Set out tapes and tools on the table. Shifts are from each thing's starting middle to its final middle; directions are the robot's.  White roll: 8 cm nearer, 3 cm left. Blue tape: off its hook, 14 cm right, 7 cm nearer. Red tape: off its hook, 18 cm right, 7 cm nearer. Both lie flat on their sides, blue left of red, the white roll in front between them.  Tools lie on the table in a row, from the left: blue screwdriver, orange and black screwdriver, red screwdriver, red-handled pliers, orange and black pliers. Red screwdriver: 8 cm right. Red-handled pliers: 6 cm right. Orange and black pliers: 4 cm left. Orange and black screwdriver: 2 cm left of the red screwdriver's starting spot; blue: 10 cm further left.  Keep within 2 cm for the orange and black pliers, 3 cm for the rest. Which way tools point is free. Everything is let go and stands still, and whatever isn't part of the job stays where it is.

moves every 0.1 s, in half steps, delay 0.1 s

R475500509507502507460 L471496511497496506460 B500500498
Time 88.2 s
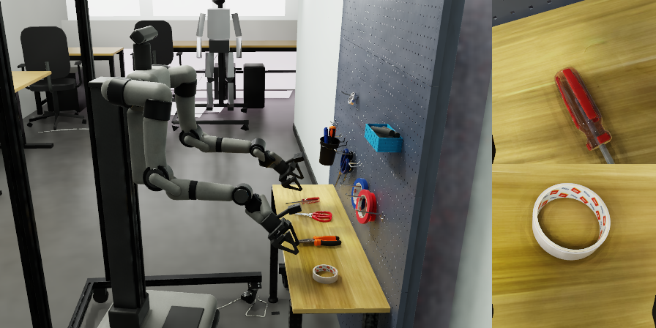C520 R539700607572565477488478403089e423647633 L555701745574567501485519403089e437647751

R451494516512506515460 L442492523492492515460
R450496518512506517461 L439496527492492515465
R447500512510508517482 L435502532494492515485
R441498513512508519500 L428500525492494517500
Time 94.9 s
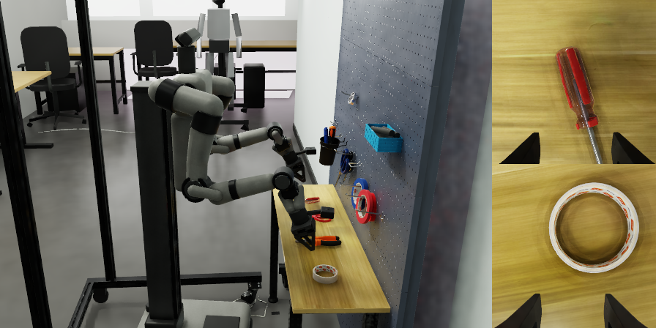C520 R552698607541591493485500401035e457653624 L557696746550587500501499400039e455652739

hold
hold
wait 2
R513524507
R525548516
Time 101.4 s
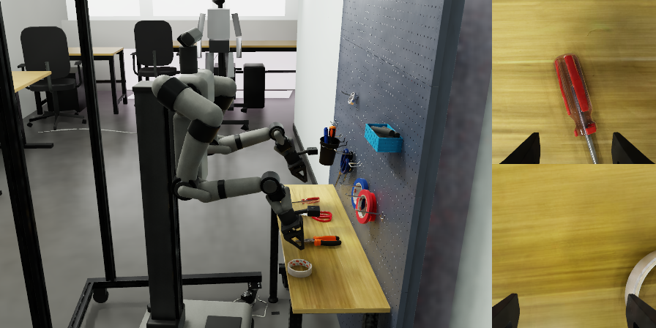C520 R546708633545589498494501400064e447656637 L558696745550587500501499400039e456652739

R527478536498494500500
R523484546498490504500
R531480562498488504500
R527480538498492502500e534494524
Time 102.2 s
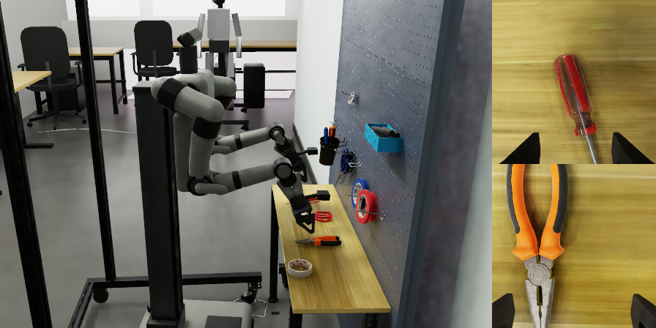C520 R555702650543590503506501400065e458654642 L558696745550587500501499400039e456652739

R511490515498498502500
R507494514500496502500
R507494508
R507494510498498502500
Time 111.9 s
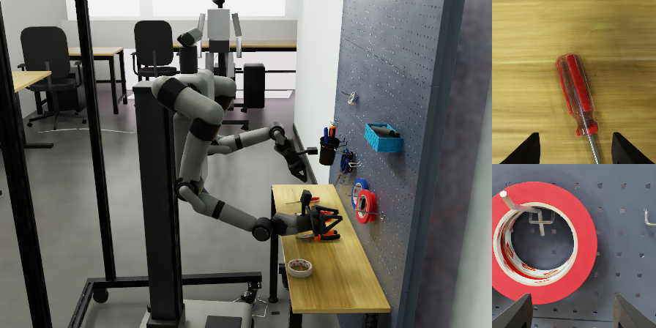C520 R577676621597479510510499401045e452655632 L558696746550587500501499400039e456652739

R565490489
R560488494
R552486502
R544486505
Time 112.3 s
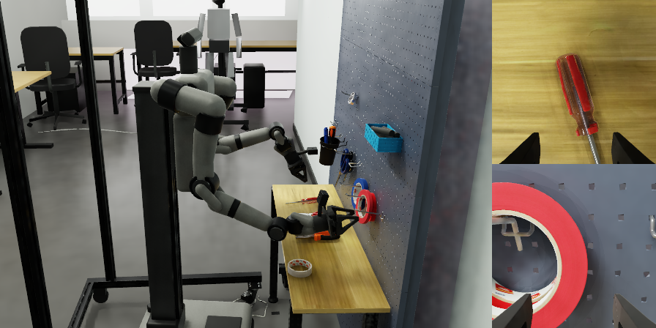C520 R589674620597479510510500401045e464653631 L558696746550587500501499400039e456652739

R534492504
R526494502
R520494503
R516496501
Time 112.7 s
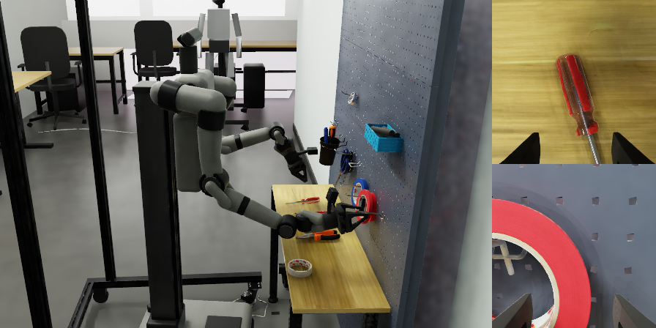C520 R595672621597478510511500401045e471650631 L558696746550587500501499400039e456652739

R514498499
R510500499
R504500500500498500460
R500502500500498500460
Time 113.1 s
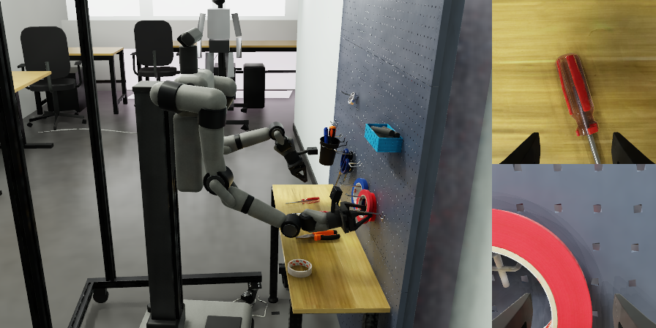C520 R597671621597478511511500401027e473649631 L558696746550587500501499400039e456652739

R498504500498500500470
R498504498498500500476
R498504498500500500476
R500502498500500500476
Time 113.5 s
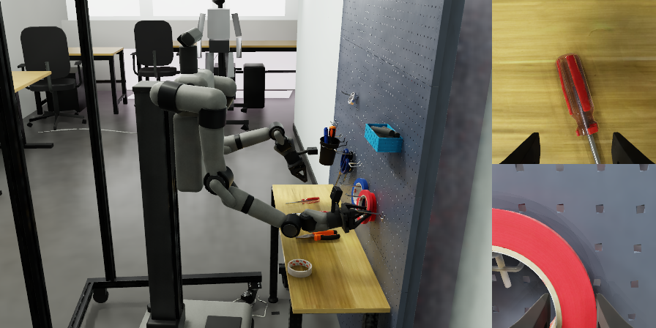C520 R597672621597478511511500401024e473649631 L558696746550587500501499400039e456652739

R500494500
R498486498
R500486500
hold
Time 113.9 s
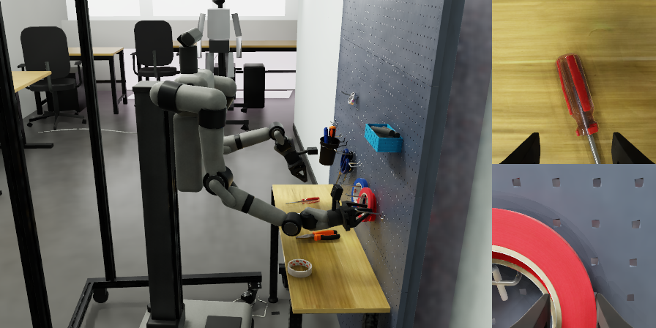C520 R598668620597477511511499401024e473649631 L558696746550587500501499400039e456652739

R496508504
R496508504
R496508504
R498506500
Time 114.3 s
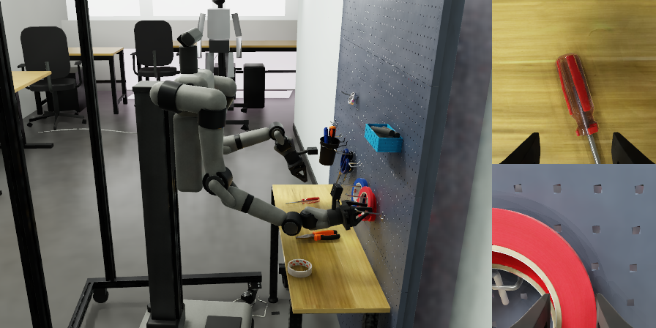C520 R597669621597478511511500401024e472650631 L558696746550587500501499400039e456652739

hold
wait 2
R472490500500502504490
R444480498501502510490
R450486496501502508490
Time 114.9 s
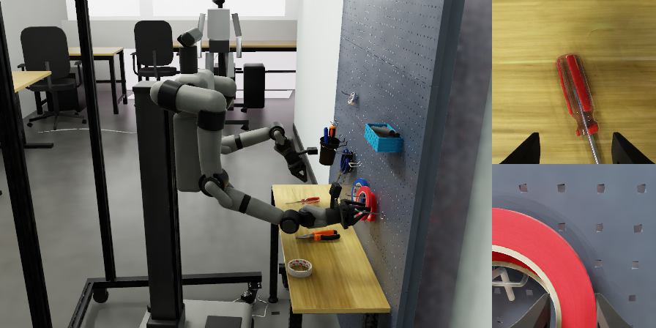C520 R593666622597480511511500401024e466652631 L558696746550587500501499400039e456652739

R447498494499502510490
R440490498501502512490
R454478497
R453500489501504514490
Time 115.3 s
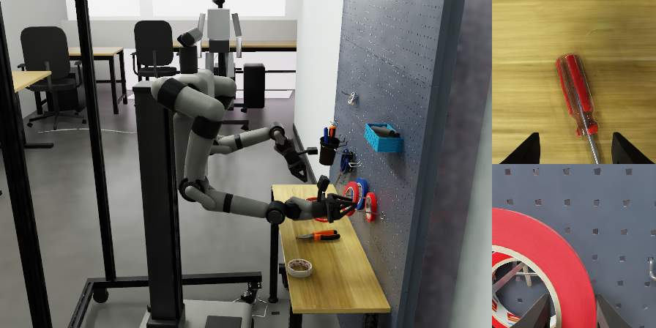C520 R582664620599488510510501400024e449655630 L558696746550587500501499400039e456652739

R443508484500504524490
R448516470500506528490
R465544456501506536490
R474554452501506538490
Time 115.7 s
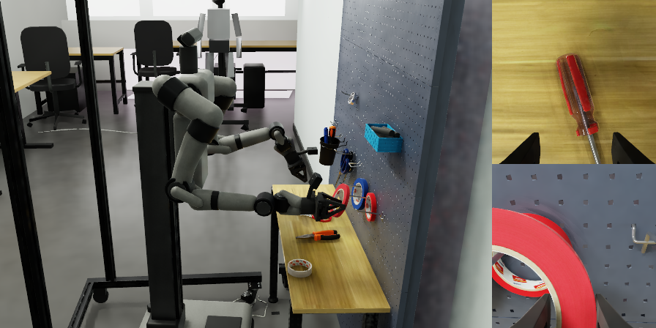C520 R574671615599512507506503400024e441655628 L558696746550587500501499400039e456652739

R479544453500506534490
R481542455500506534490
R481542453500506534490
R485538453498506532490
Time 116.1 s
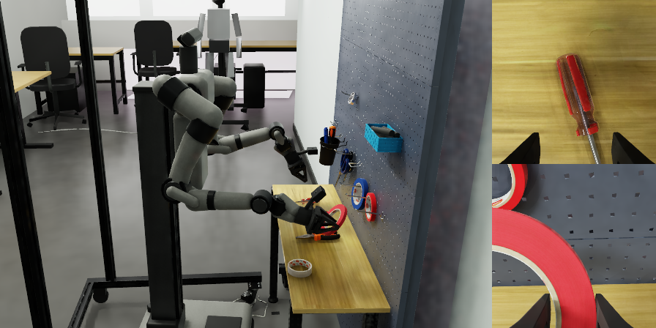C520 R568684606592539503501505400024e441655625 L558696746550587500501499400039e456652739

R489534453498506532490
R491536453500506534490
R492538450500506534490
R494544450498506534490
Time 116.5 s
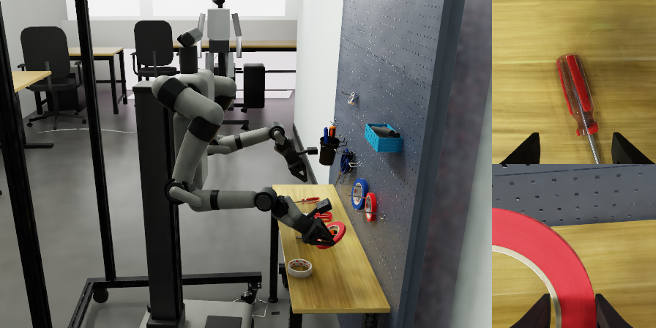C520 R565694597579561499495505400024e446653620 L558696746550587500501499400039e456652739

R497544452500506534490
R506544449500506534490
R514542447498506534490
R526538450498504532490
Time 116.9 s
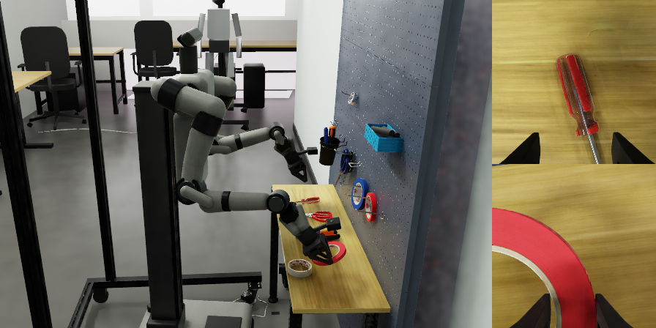C520 R564706587559580496489503401024e458649614 L558696746550587500501499400039e456652739

R535534459500504530490
R534518471501502520490
R532512478501502512490
R529518484501500512490
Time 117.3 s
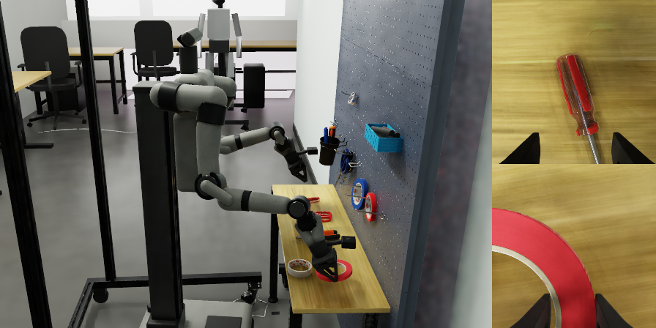C520 R567713580545589494486500401024e473643610 L558696746550587500501499400039e456652739

R525520486501502512490
R529508490502500506490
R530500494502500502490
R524502498
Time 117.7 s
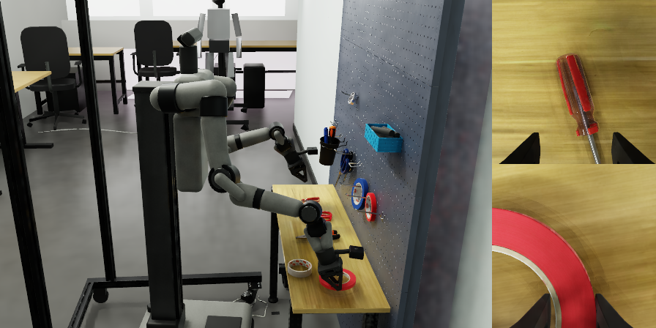C520 R570717577538592494485500401024e481637609 L558696746550587500501499400039e456652739

R520506503
R516508503502498500490
R516506503
R520502503
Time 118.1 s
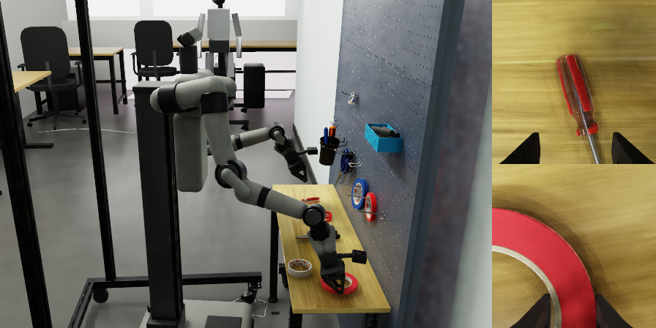C520 R570720576537593494485499401024e485635610 L558696746550587500501499400039e456652739

R518498505500500496519
R512496505502500498519
R510494503502500498517
R510494499
